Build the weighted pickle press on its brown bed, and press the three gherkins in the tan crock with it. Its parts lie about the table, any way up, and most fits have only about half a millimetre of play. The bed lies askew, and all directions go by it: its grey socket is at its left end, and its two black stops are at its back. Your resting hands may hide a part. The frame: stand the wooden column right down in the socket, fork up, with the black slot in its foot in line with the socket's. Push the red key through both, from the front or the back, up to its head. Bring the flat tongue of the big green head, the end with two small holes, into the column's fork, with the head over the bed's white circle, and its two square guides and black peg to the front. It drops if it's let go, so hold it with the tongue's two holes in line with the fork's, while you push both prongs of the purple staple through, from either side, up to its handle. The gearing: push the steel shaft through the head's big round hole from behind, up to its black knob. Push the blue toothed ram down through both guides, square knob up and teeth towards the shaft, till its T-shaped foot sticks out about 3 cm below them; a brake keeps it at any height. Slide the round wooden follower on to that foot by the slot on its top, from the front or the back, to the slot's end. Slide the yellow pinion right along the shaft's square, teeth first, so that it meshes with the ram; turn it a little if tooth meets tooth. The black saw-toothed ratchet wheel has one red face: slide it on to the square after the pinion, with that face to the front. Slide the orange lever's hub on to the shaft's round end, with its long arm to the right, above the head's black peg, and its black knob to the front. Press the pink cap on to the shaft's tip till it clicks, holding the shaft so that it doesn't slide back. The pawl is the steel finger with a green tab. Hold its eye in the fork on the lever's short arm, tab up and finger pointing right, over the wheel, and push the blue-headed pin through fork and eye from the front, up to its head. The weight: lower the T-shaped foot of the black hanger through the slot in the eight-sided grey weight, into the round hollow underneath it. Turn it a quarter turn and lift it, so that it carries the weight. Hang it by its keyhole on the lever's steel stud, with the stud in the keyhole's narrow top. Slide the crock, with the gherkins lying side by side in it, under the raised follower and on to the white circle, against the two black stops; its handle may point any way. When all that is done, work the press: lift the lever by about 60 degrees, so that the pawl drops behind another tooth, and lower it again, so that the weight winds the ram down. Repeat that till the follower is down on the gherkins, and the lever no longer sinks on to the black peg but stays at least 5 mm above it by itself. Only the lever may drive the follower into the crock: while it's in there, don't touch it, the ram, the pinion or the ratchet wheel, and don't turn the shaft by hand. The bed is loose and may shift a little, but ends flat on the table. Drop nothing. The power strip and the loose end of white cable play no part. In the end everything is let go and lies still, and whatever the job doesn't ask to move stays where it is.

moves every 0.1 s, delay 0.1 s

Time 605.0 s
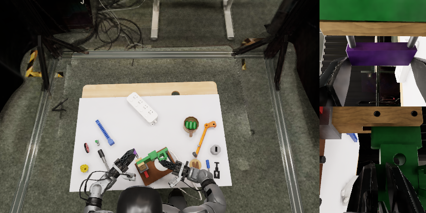C568 R498765289407500536500400501012e552731245 L470759300566501575502600497068e433739225

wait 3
R500501499
R500501498500501500490
hold
hold
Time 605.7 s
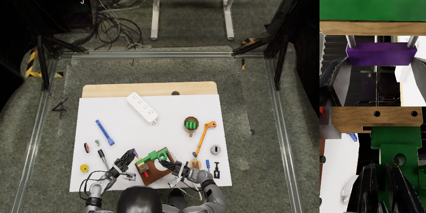C568 R498765289407500538500400500012e552731245 L470759300566502575501600497068e433739225

hold
hold
hold
hold
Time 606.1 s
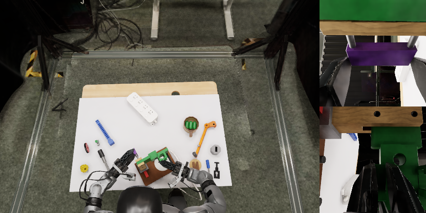C568 R498765289407500538500400500012e552731244 L470759300566501575501600497068e433739225

hold
L501500499
L501500498
L502500496501501500490
L502500496
L504500494
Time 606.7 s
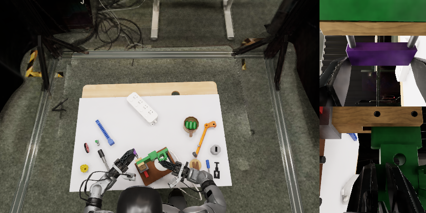C568 R498765289407500538500400500012e552731244 L470759300565501576501600498068e433739225

L500500500500500500490
L500500500
hold
hold
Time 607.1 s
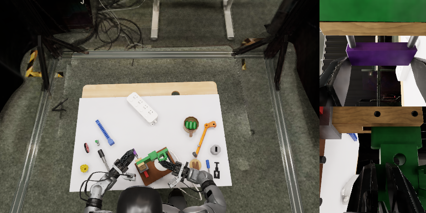C568 R498765289407500538500400500012e552731244 L470759300565501576501600498068e433739224

hold
L500502500499502501490
L500504501499503501490
L500504501
L499504500
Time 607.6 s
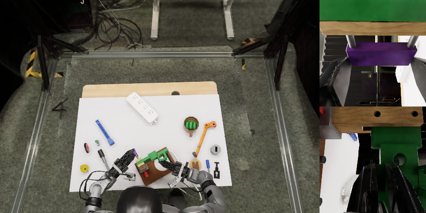C568 R498765289407500538500400500012e552731244 L470759300567501575501600498068e433739225

L499504500
L499504500
L499504500
L499503500
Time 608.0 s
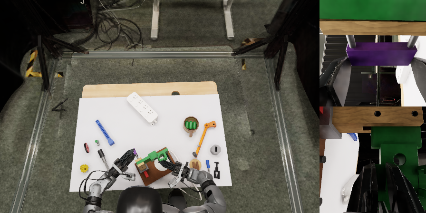C568 R498765289407500538500400500012e552731244 L470759300567501575502600498068e433739226

L499504500
L499503500
L499503500
L499503499
L499503500
L499503500
L499503500
L499503500
L499503500
L499503499
L500503499
L500503499
L500503499
L500503499
L500503499
L500503499
L500503499
L500503499
L500503499
R499500500 L500502499
R499499500500501499490 L500502499
L500502499
L500502499
R500499502 L500502499
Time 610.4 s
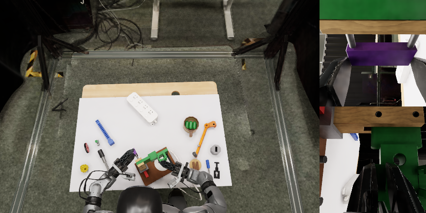C568 R498766289408501538498400500012e552731243 L470759300567501574501600498068e433739226

L500502499
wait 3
R500499501
R500498501500501501490
hold
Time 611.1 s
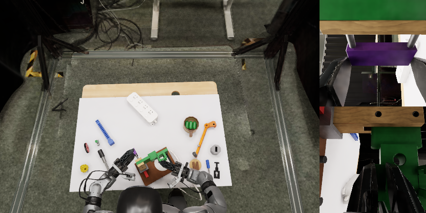C568 R498766289408501539499400500012e552731243 L470759300567501575501600498068e433739226

hold
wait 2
L501501499
L502501498
L503501497500501500490
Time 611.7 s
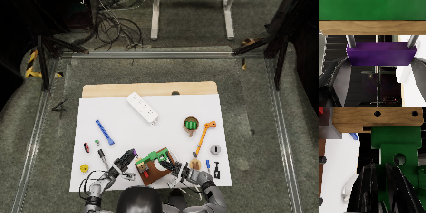C568 R498765289408501539499400501012e552731243 L470759300566501575501600498068e433739226

L503501497500502499490
L504501496
L505502495499503499490
L506502494
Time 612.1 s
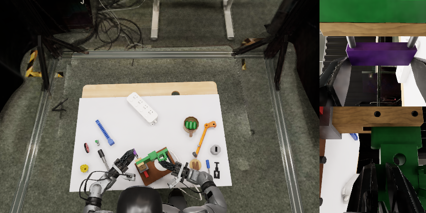C568 R498765289408501539499400501012e552731243 L470759300566500575502600498068e433739225

L507502491
L506502493
L506500493
L507502492
